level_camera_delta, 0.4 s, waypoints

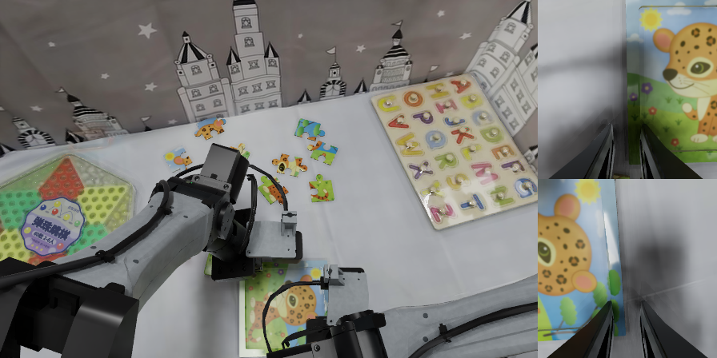R 101 667 69, 1 97 25, 100 -1 -1, 26. L -21 668 185, 36 93 -1, 2 -2 -100, 26. Camera 684, 0 90 44, 100 0 0

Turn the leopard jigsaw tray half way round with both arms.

R505462507501489500501 L499467494500491499501
